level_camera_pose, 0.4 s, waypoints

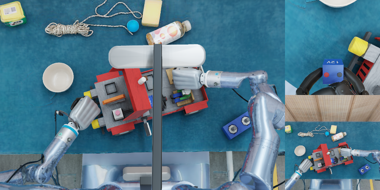R 158 1272 401, 16 96 21, -96 20 -18, 6, tips -26 101 103, -49 107 128, -53 87 95, -55 85 65, -70 83 53. L -214 1254 262, -12 99 11, 74 1 67, 31, tips 22 99 117, 44 120 138, 38 76 82, 48 75 63, 62 70 51. Camera 1346, 0 97 25, 100 0 0
R540818350516596521404520482006t500500500i500500500m500500500r500500500l500500500 L447814315488599511574501567031t500500500i500500500m500500500r500500500l500500500

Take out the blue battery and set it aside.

R540818350517596521404521482000 L444823314487598512570501571000
